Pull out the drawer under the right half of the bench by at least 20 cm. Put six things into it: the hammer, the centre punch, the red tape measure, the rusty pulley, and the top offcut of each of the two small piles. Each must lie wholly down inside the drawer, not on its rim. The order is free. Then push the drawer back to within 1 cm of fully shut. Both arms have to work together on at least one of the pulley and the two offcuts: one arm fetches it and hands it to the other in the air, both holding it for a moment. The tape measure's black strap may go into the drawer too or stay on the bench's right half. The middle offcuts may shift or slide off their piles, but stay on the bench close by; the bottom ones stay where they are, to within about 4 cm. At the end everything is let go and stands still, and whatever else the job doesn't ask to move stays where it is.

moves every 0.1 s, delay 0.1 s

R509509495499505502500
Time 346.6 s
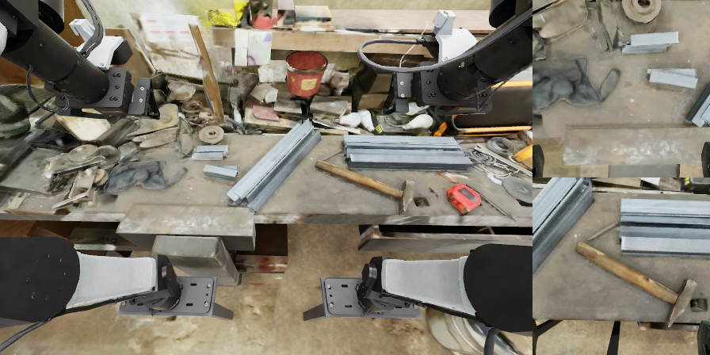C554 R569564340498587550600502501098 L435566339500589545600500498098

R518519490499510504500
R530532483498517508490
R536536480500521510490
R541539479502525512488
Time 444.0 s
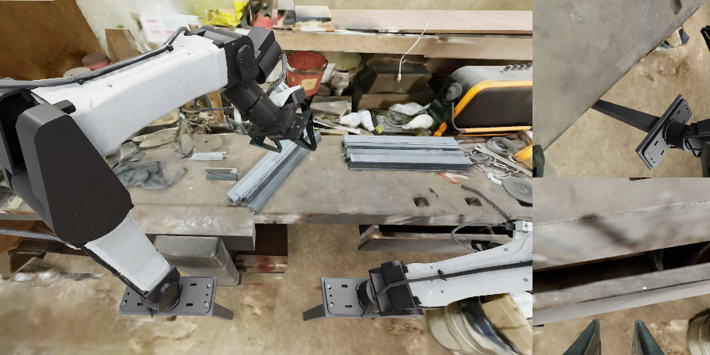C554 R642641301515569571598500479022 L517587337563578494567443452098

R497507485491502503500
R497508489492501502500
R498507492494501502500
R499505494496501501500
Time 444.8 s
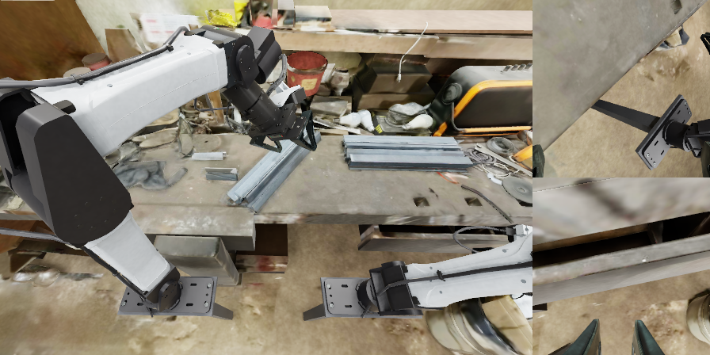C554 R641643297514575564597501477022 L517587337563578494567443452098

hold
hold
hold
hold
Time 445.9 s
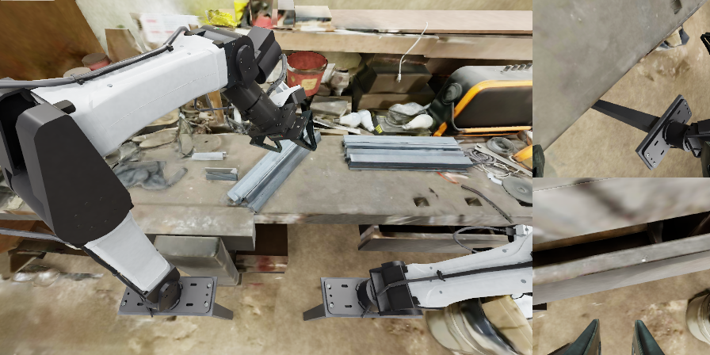C554 R641643297515575564597501477022 L517587337563578494567443452098

done
